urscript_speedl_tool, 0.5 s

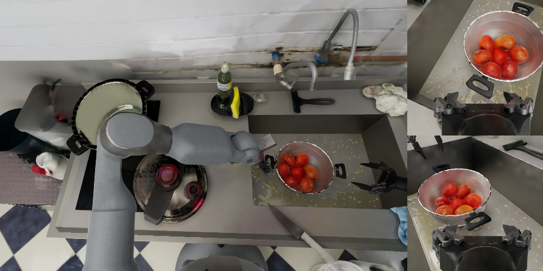R 553 921 242, -61 64 46, 60 0 80, 91. L 198 910 299, 41 90 16, 36 0 -93, 90. Camera 899, -6 91 42, 100 7 0

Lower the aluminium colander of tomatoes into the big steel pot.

speedl(in_tool([-0.007, 0.000, 0.058, 0.00, 0.00, 0.00]), a=5) # right
rq_move(29) # right
speedl(in_tool([0.002, 0.000, 0.058, 0.00, 0.00, 0.00]), a=5) # left
rq_move(31) # left
